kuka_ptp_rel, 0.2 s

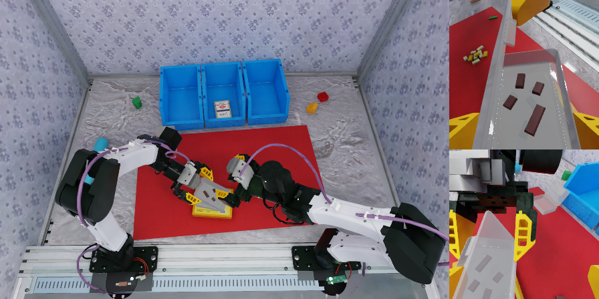R joints 52 64 26 16 -8 -12, 201 -8 156, 45 81 -37, 89 -43 14, 93. L joints -25 97 53 -47 61 100, 189 64 91, -36 -80 -49, -87 48 -14, 69. Camera -169 -5 950, 50 0 -86, -1 -100 -1

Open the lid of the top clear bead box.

R: PTP_REL {A1 0.17, A2 0.08, A3 -0.25, A4 0.49, A5 0.34, A6 0.11}
R: GRIP(93.6)
L: PTP_REL {A1 0.06, A2 -0.01, A3 0.34, A4 -0.50, A5 -0.52, A6 -0.16}
L: GRIP(66.6)
